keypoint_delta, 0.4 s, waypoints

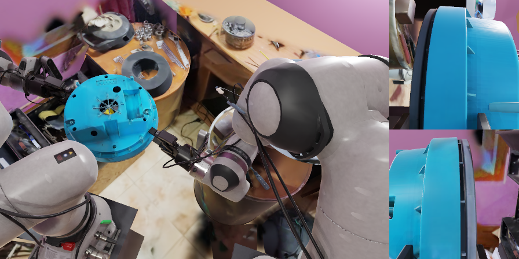R -85 733 354, -83 2 55, 3 100 1, 59. L -355 725 483, 95 5 -29, 5 -100 -3, 62. Camera 1110, 7 89 46, 100 -8 0

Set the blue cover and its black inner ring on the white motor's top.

R549424519500538499498463499 L552426516497538501501459498
